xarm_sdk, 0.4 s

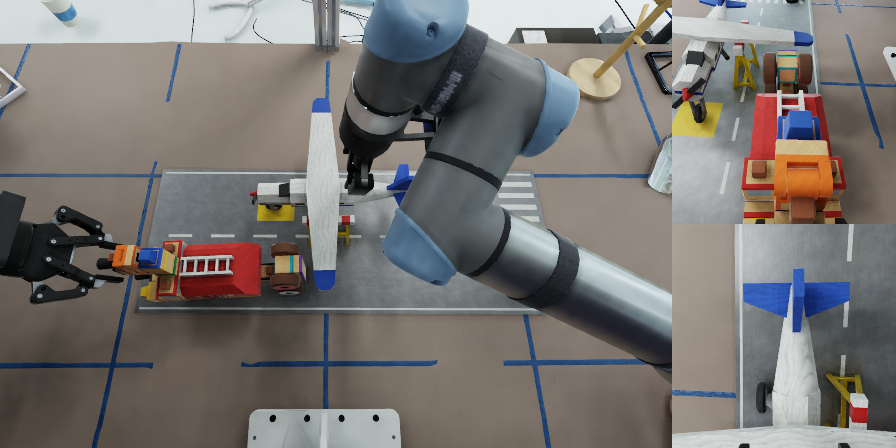R 510 -49 190, 10 13 -99, -100 -1 -10, 61. L 357 323 162, 1 -65 -76, -100 -2 1, 49. Camera 226 -18 691, 35 -1 -94, -1 -100 1
right.set_servo_cartesian([510.3, -49.0, 190.0, -174.3, 7.5, -88.9])
right.set_gripper_position(590)
left.set_servo_cartesian([357.1, 322.9, 161.9, 179.1, -40.4, -88.1])
left.set_gripper_position(475)

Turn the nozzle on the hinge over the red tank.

right.set_gripper_position(596)
left.set_servo_cartesian([358.0, 319.7, 159.0, 179.1, -40.3, -88.0])
left.set_gripper_position(78)
